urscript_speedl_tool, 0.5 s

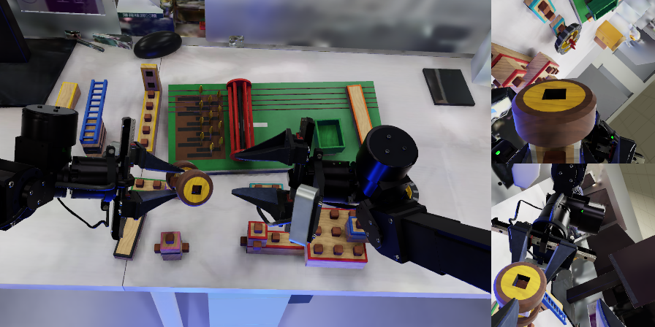R 21 478 316, -100 -3 4, 4 -89 46, 51. L -75 539 340, 91 35 21, 12 -71 69, 31. Camera 700, 4 82 57, 100 -5 0

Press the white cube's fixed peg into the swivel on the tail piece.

speedl(in_tool([0.030, -0.013, -0.030, -0.05, 0.18, -0.30]), a=5) # right
rq_move(107) # right
speedl(in_tool([-0.131, 0.037, 0.002, -0.26, -0.37, 0.71]), a=5) # left
rq_move(255) # left
